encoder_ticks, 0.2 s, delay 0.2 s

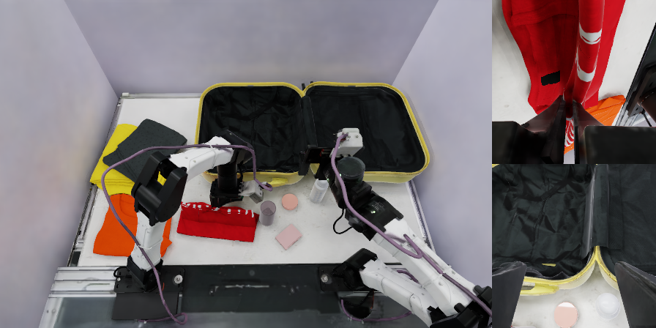R joints 33 46 41 -9 24 16, 284 -190 265, 97 14 -22, 10 -98 -17, 90. L joints -41 118 90 -80 13 55, 214 108 73, -38 3 -92, -92 5 39, 9. Camera -173 6 964, 52 1 -85, 0 -100 -1
2425,2572,2513,1941,2324,2233,90,1585,3389,3069,1132,2200,2674,9

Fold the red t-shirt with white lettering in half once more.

2425,2572,2513,1941,2324,2233,90,1586,3395,3077,1108,2210,2678,0
